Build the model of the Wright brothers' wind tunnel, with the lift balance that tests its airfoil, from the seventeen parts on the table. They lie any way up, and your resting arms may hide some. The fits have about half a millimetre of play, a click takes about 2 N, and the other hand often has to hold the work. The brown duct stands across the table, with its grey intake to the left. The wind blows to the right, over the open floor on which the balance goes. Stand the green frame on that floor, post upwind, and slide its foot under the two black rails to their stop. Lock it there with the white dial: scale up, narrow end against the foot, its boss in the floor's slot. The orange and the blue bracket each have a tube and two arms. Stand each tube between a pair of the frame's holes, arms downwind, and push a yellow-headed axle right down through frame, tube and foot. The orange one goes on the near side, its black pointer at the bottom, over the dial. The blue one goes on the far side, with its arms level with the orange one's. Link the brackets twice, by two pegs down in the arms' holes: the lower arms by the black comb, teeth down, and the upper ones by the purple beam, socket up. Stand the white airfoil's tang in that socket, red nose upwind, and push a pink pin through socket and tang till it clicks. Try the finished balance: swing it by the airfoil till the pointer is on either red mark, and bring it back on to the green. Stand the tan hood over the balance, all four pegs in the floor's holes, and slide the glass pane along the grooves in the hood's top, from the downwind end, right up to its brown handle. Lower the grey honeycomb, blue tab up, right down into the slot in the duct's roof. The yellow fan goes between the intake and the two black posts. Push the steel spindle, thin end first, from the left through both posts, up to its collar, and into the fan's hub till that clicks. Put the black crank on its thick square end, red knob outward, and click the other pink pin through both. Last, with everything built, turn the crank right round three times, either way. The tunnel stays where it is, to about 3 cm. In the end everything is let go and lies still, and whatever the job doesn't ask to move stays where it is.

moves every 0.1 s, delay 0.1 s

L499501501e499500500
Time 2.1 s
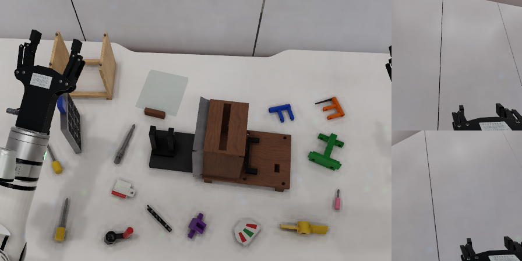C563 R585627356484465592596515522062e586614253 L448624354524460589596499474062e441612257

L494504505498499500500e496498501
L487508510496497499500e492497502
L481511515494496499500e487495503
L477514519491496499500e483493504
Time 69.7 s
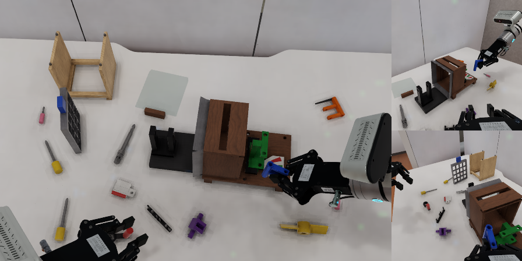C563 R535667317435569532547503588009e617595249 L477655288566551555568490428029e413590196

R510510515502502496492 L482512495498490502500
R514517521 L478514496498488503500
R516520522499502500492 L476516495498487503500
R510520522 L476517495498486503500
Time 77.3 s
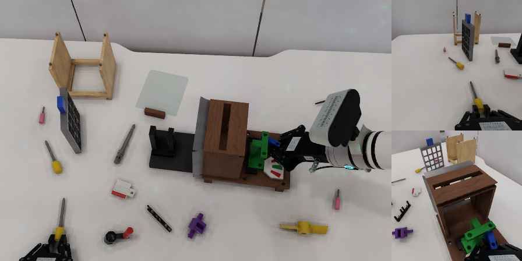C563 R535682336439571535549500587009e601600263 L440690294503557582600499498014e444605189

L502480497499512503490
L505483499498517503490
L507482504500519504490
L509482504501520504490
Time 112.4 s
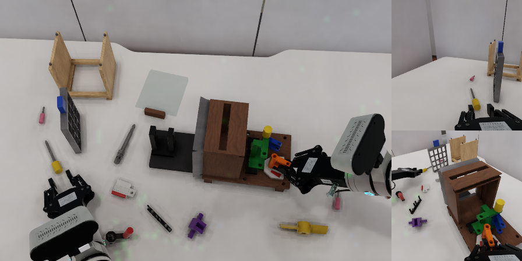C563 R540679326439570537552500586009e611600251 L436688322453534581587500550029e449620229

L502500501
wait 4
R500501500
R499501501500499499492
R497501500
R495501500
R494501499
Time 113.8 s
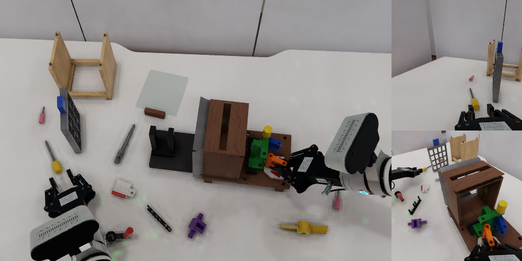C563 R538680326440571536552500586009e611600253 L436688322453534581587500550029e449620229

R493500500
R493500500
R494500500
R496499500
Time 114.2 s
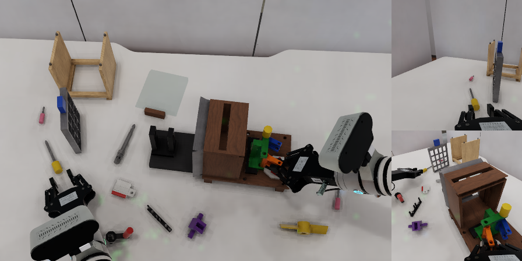C563 R536680326440571536551500586009e610600253 L436688322453534581587500550029e449620229

R497499499
R498500499
hold
hold
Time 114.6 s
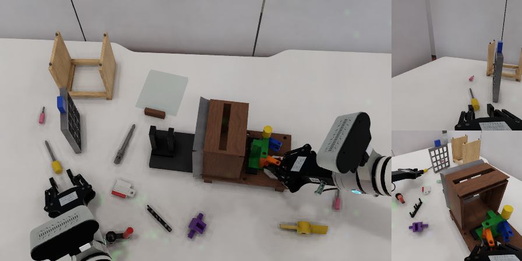C563 R536680326439571536551500586009e610600253 L436688322453534581587500550029e449620230

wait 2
L496502505
L493504510
L492504511
L494503510
L495502508e496498515
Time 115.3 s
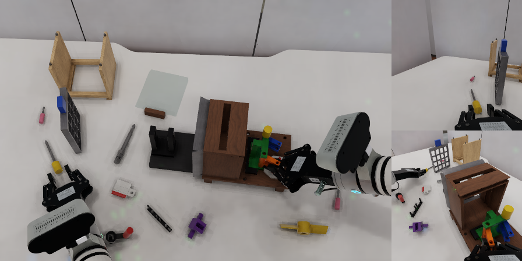C563 R536680326439571536551500586009e610600254 L434689326453535581587500550029e449620233

L496501506e496498515
L492499507
L493501506
L495502506
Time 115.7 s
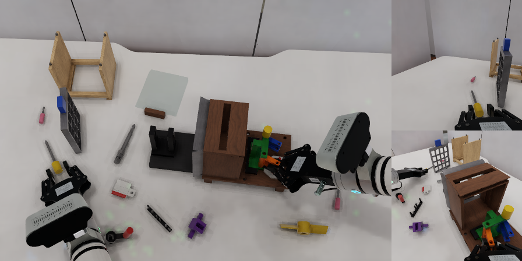C563 R536680326439571536551500586009e610600254 L432690328453535581587500550029e448620237

L497501504
L500500502
L500501501e499499508
L499501501500499500494e498498509
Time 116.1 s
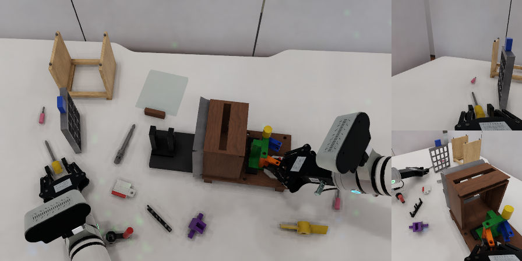C563 R536680326439571536551500586009e610600254 L433691329454535581587499549029e448619239

L495497502500499501493
L497498501500500501473
L497499499500500500476
L497500498500500501486
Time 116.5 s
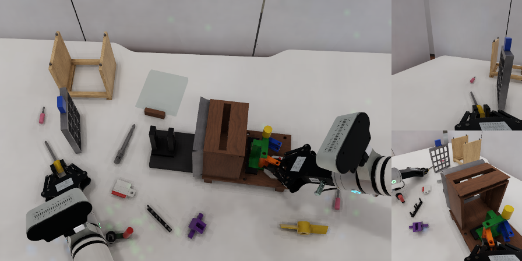C563 R536680326439571536551500586009e610600254 L432691329453535581586499550015e448619240

L498500499500500501486
L500500500500500500486
hold
hold
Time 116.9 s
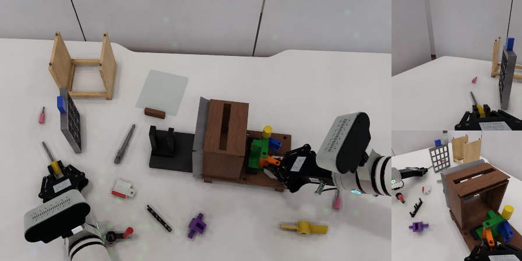C563 R536680326439571536551500586009e610600254 L431691329453535581586500550015e447619240

hold
hold
L502492495500501497490
L503484491499502495490
L496487483498502490490
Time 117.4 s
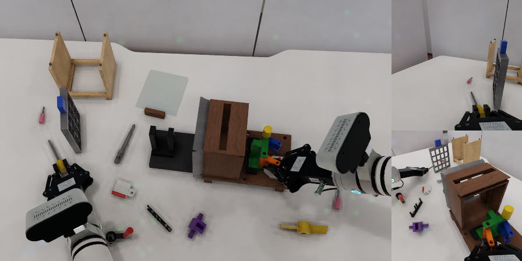C563 R536680326439571536551500586009e610600254 L435687328457537582588496547015e441618237

L495493480498504484490
L497496478497505483490e451480482
L497495478496505484490e454476486
L500493481496506484490
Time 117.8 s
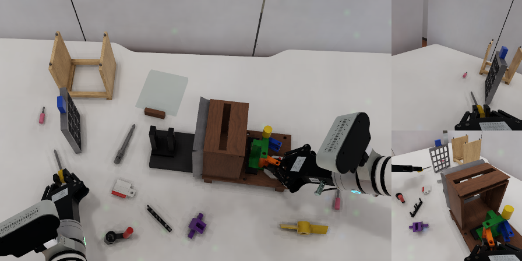C563 R536680326439571536551500586009e610600254 L438684321475548584587474541014e424611228

L502492481495506484490
L504492481495506484490
L506492481495506484490
L508491481494506485490
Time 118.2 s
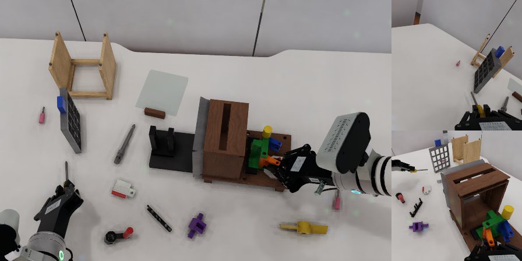C563 R536680326439571536551500586009e610600254 L442681313497557582581453536014e410600223

L510489483494506485490
L512489483493506484490
L514489483493506485490
L517489484493506485490
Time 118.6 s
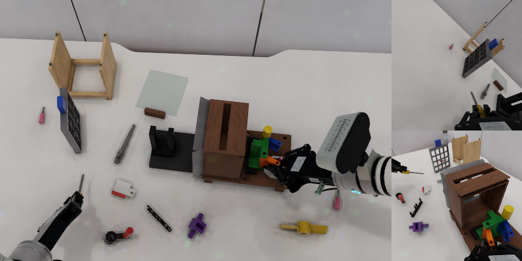C563 R536680326439571536551500586009e610600254 L450676307519562576569437535014e402589221

L519489485492506485490
L522488485491507486490
L524487485490506486490
L527487486489505486490
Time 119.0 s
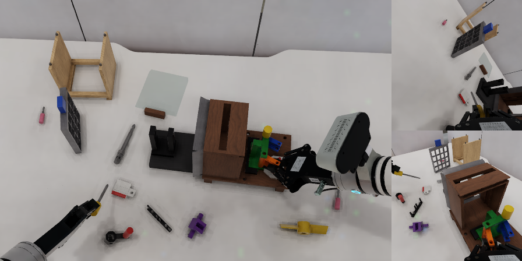C563 R536680326439571536551500586009e610600254 L460670302540564566555426538014e398582220

L529487487489505487490e496492505
L518491493493504492490
L519491496493502493490
L527488495489502491490
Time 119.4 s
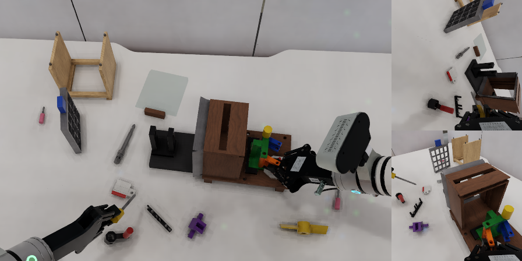C563 R536680326439571536551500586009e610600254 L470667297553565555545424547014e397579224

L523486501493503493490
L522487504493502495490
L529488499489501494490
L528483507492502495490
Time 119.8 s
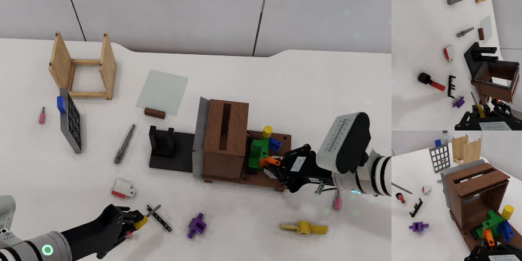C563 R536680326439571536551500586009e610600254 L482662295561566544537427558014e396573239

L528485508491500497490
L532485508490499497490
L535481513492500497490e521483547
L534485512490498499490
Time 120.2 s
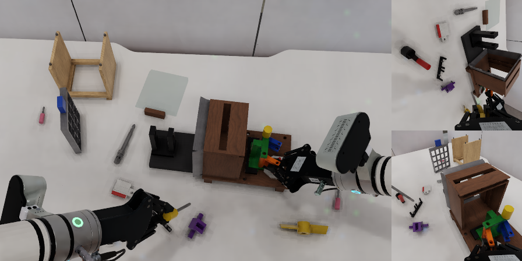C563 R536680326439571536551500586009e610600254 L493657298564569534533435569014e402565260

L535487511488496500490
L536485513491497500490
L535487513490496502490
L534489515489494504490
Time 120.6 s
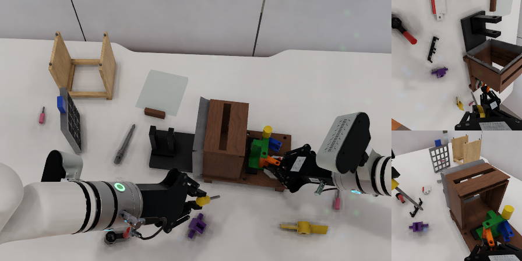C563 R536680326439571536551500586009e610600254 L505654301561575525526451583014e416555278

L531487515493496503490e539479522
L528492514491493504490
L528494517488489506490
L524492512493494503490
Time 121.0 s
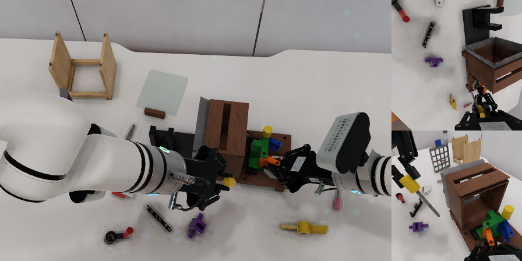C563 R536680326439571536551500586009e610600254 L516651309553582521520464591014e433546287

L523494513491491504490
L524497519489488507490
L528496522488485508490
L525498517488486508490
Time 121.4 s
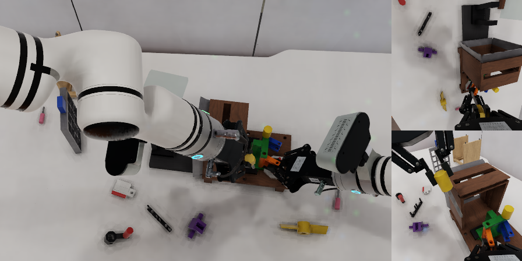C563 R536680326439571536551500586009e610600254 L524649318543588517508477597014e446544291

L513502507492492506490e517519505
L508504505494493505490e513520503
L502507510495492507490
L505504509495493505490
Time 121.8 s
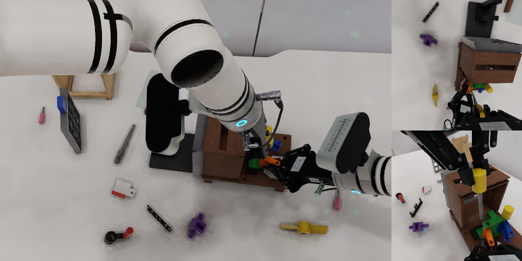C563 R536680326439571536551500586009e610600254 L528649324533593514496487599014e456549292

L508501505496495504490
L504502502498497502490
L505503500499498501490e505512500
L503504503498497502490e507515500
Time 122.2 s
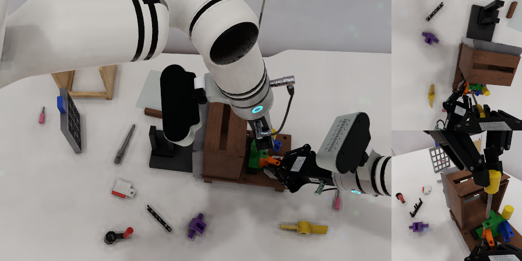C563 R536680326439571536551500586009e610600254 L531649326530594512490490599014e462552293

L498509504498497503490
L501507503498497503490
L503505503498497502490
L504503501498498501490
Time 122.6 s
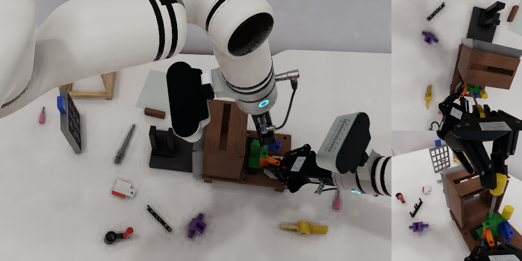C563 R536680326439571536551500586009e610600254 L531651328526596511486492599014e465555292

L501502500
L501501499
hold
hold
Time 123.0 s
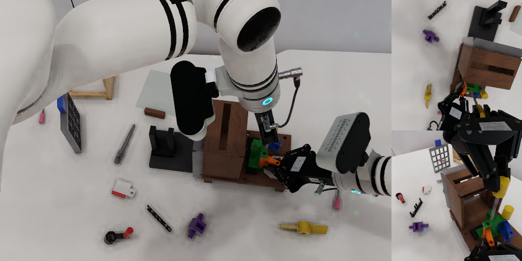C563 R536680326439571536551500586009e610600254 L531652328525596510485493599014e467556292

R501500500 L500501498
R501501501500500501492 L499501498
L499502498498500500490
L498502500
L498504499
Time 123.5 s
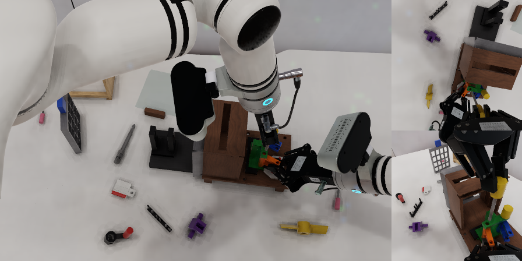C563 R536680326439570536551500586009e609601254 L531652328526596509485495599014e467557292

L499506499
L499506500
L499506500
L499506500
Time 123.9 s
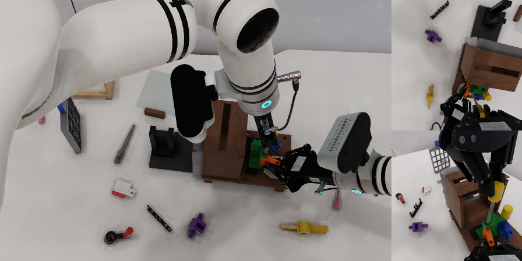C563 R536680326439570536551500586009e609601253 L531654328526596508485495599014e468558292

L499506500
L499507501
L499508501
L499507500
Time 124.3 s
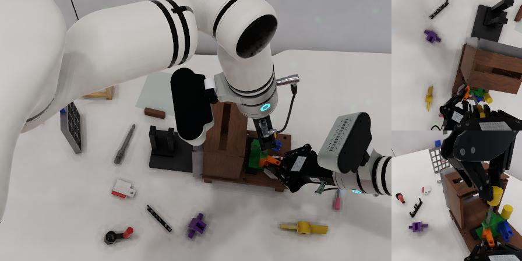C563 R536680326439570536551500586009e609601253 L531656328526596508485495599014e468559292

L499507500
L499508500
L499507500
L499507500
